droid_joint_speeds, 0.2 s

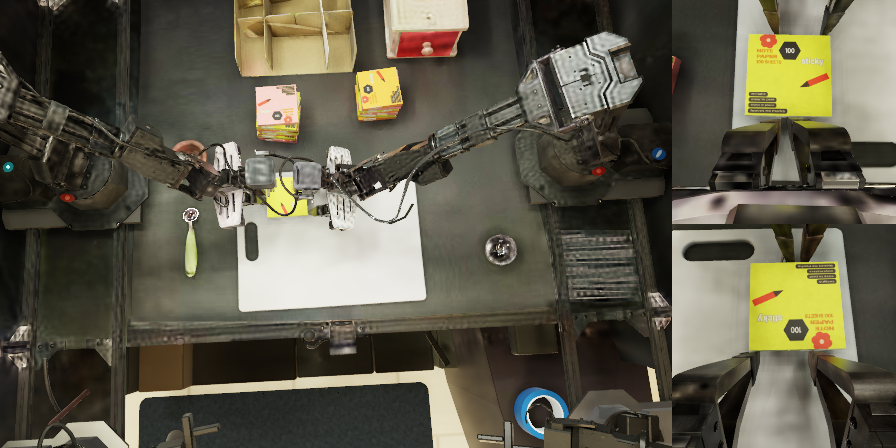R joints 9 22 20 -29 12 36, -66 47 30, 0 61 -80, 100 0 0, 40. L joints -15 -6 55 38 12 -52, -52 144 33, 1 -52 -86, -100 -3 1, 4. Camera -312 13 1002, 20 -1 -98, -5 -100 0

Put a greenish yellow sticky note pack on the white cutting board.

[0.01, 0.03, 0.01, -0.16, -0.04, 0.17, 0.31, -0.02, 0.05, 0.03, 0.28, -0.05, -0.31, 0.94]
